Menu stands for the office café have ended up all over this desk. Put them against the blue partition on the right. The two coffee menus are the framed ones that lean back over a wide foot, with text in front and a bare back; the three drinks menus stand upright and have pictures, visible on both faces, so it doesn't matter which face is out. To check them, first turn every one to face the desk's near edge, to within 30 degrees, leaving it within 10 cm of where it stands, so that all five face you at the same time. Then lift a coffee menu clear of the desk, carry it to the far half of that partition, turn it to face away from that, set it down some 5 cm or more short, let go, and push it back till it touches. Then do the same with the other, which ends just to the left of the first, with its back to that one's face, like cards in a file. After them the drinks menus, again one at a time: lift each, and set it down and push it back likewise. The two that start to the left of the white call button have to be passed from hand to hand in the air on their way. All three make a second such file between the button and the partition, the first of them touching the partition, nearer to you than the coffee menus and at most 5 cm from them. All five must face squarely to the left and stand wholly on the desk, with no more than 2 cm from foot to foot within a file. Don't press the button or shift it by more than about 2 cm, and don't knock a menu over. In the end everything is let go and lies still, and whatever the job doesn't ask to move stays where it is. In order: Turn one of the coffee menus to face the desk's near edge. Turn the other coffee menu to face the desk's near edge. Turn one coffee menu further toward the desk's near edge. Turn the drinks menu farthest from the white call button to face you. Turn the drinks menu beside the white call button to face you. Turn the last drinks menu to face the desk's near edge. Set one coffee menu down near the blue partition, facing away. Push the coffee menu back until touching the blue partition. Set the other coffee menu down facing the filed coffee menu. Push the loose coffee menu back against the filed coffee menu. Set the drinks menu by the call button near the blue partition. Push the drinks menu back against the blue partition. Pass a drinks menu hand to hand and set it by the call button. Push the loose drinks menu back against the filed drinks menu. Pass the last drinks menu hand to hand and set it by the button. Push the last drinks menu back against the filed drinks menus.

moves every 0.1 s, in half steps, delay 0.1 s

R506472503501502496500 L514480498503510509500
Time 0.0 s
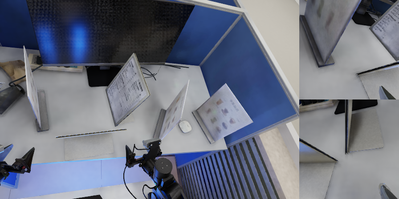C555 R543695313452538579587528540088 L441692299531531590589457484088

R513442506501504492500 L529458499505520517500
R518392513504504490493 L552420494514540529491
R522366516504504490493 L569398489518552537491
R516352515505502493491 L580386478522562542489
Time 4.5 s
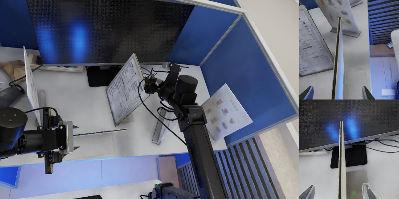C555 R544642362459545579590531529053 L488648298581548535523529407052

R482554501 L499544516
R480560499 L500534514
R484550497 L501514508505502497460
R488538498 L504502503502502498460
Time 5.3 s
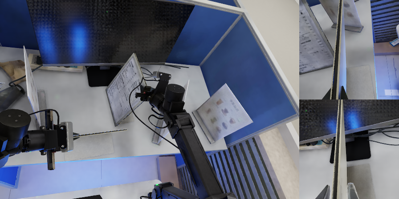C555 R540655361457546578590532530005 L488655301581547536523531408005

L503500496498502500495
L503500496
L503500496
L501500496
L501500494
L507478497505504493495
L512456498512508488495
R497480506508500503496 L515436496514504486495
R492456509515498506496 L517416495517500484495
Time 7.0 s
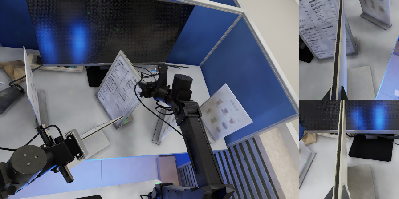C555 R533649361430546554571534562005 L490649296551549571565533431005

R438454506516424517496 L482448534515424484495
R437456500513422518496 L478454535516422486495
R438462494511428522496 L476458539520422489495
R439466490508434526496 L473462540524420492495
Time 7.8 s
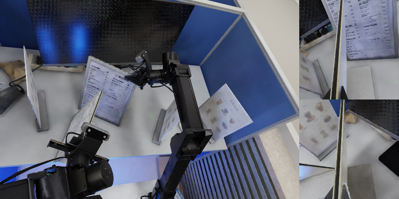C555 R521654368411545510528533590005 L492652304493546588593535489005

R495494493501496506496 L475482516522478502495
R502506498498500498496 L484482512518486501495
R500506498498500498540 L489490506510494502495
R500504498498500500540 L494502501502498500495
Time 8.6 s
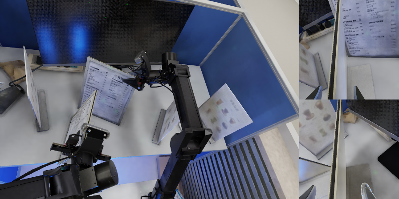C555 R521656368412546511528532591051 L492656305490547588594533493046

R499494494 L491492503504498503505
R499494494 L491494503
R499496494 L493494503
R499496494 L493494503
R500474500 L493494503
R503454509 L493494503
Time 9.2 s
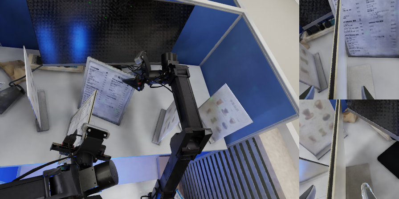C555 R521654369412546511528531591051 L492655305490547588594533493051

R504438513 L500472502
R508440511491498503500 L508450501
R504454501490500500500 L512430502
R500470488488502498500 L512428502
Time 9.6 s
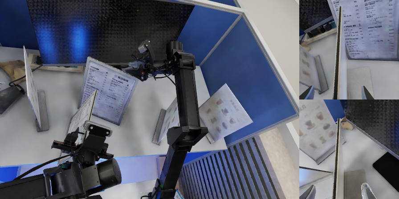C555 R522643373412546512529530591051 L495648305490547588594532493051

R485478467484516485500 L483442516500492500500
R474480449478528474500 L457460528496488497500
R454474422479546466500 L421476552491480492500
R448472405480562462500 L400482565488476486500
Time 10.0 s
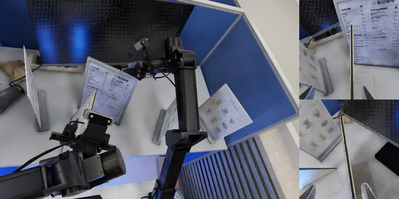C555 R517639364423561519547533582051 L489639310485549586596529500051

R449478399487574468500 L387486571488472484500
R457488400492578476500 L389490571491472482500
R467496405498580486500 L388492569493474481500
R470500408503578492500 L386490567495474481500
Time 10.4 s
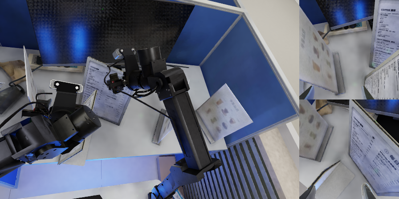C555 R506636342450575544581523553051 L466638324474557578597519518051

R475504405512576500500 L393490564499476482495
R477508405517574505500 L399492561501478482495
R480510408525570510500 L424492546502486486500
R486512411530566513500 L448492532504490490500
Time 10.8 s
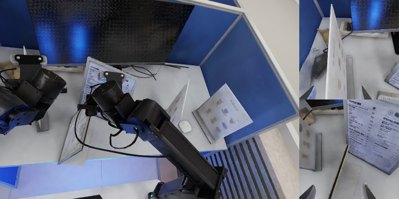C555 R499637322473569568596519519051 L446637336468562572594509534047

R495514418536554516500 L479494517503498494500
R497514429538546518500 L493494507
R500510451532534515500 L502496502
R501506470524522512500 L500496500
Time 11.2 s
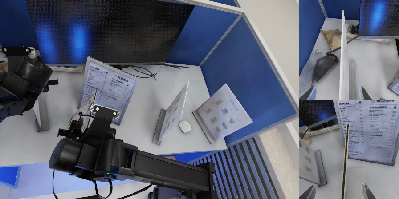C555 R495640306487551585596527499051 L443637337469562572594507535046

R506500489515512506500 L500496500
R508496499510506502500 L500496500
R508496503507504497500 L500496502
R508498503505502495500 L500496502
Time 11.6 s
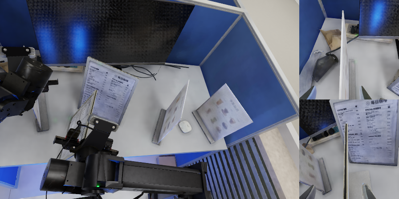C555 R496640305489546588595532495051 L443637338469562572594507535046

R506498503505502495500
R506498503
R506496503
R506496503
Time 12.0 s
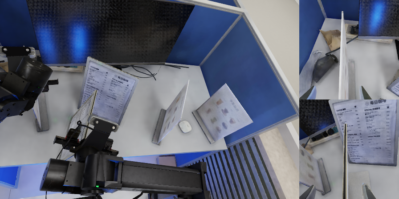C555 R496640305489546588595531495051 L444637338469562572594507534046

R506496503
R506496503
R506496503
R506496503
R504498503
hold
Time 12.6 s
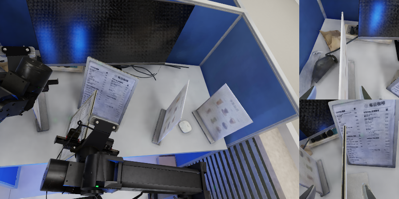C555 R496640305490545589595530495051 L444636338469561573594506534046

hold
hold
R496520501
R491538503
R483554503 L498522500
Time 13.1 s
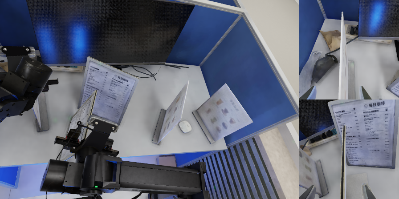C555 R496644305491544589596529495051 L444636338469561573594506534046

R481558503 L496542499
R481550503 L498560500
R484542501 L500564502
R489524502498500502460 L500554502
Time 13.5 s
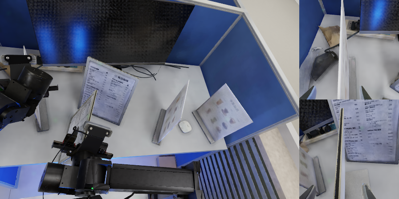C555 R493653306491544589595530495051 L443647337469562572594507534046

R496510501498500502460 L499544504
R500502500498500502462 L499520504502500498460
R500504500498500500481 L502506502502500498460
L502498502502500500467
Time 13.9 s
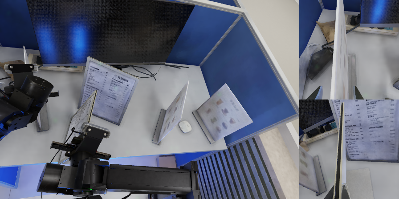C555 R492654306491544589595531495005 L442653337469562572594506534013

L500500500500498500487
hold
L496500499
L496502499
L496502499
L496502497
R503482507508502503496 L496500497
R506462515519506507496 L496502497
R507438517523506508496 L490482500503498505498
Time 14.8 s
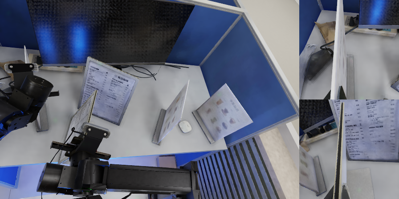C555 R492654306490544589595531495005 L443652337470562573594505534003

R509416520527506510496 L485462504507496505498
R507414521522496512496 L483454505508506503498
R502416523519488517496 L481450507510516502498
R492424527513474520496 L482454509510534502498
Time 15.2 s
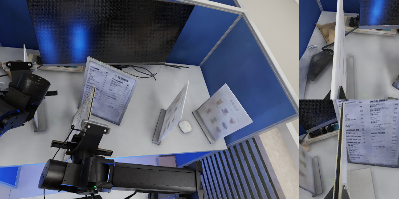C555 R492649308485542589596528503005 L441649337473562574595506529003

R483436530507462519496 L486458514510548500498
R476438537505450519496 L493464519510558502498
R471432540509446522496 L498466522510562502498
R471426542512446524496 L502470525512564502498
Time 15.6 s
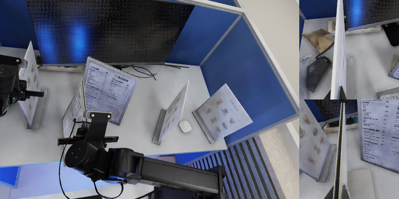C555 R490648313458547577591528532005 L437647338498563578600505498003

R469422542514444527496 L506472525512566500498
R471422540514440527496 L504472525512566500498
R472422536516438527496 L504474525512566500498
R473424530518436525496 L505480519512568500498
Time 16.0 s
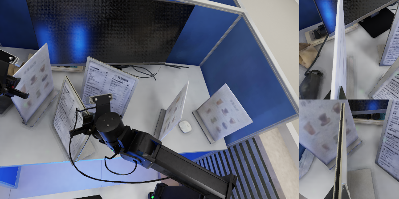C555 R489648321434550556574530560005 L435646341528563573593503462003

R474426526518434525496 L506484513511568498498
R474430520518432525496 L507486509509570495498
R477432515516430525496 L507488505509570493498
R481438507514426525496 L508492501509564493498
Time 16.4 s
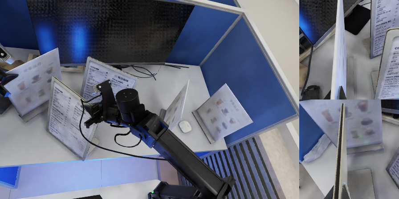C555 R489648327418549529548533581005 L432647345553562558572502431003

R484446501512424524496 L511496496509558491498
R488452498510424526496 L513504492508542491498
R492456497506424527496 L513510492506528491498
R495460495503432529496 L511510494501514494498
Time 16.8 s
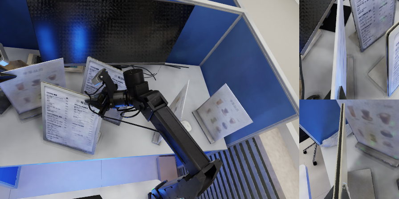C555 R489649333412546496514535592005 L430652345564563544555503416003

R497462491501440531496 L509508495501508496498
R496470485500458528496 L507504495499504496540
R493474481498470526496 L507502497499502496540
R491480482499484520496 L507500497499502496533
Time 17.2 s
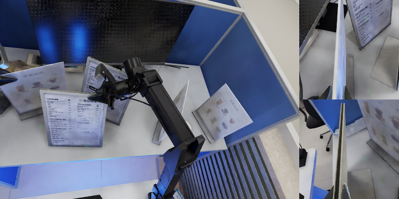C555 R490653336413544477492534594005 L430652345566562543552504415032

R494490489498492512496 L507500497499502496513
R499500496500500502496 L507472497
R502512502501504494496 L507444495
R502510502501504492540 L509428491
